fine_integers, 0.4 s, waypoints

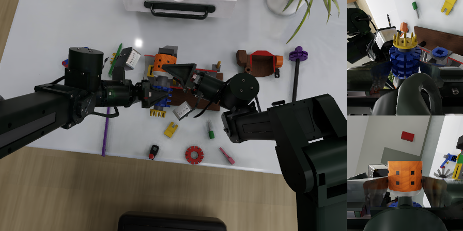R 459 45 214, 34 94 4, 24 -5 -97, 53. L 398 66 203, 25 -79 -56, 24 61 -76, 56. Camera 207 12 773, 24 2 -97, 7 -100 0
45950,4488,21405,-15524,781,-4748,5295,39808,6558,20348,1567,25049,-12510,5566

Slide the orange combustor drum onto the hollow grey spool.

44570,4804,21182,-15499,685,-4734,1199,39821,6572,20322,1566,25051,-12504,1482
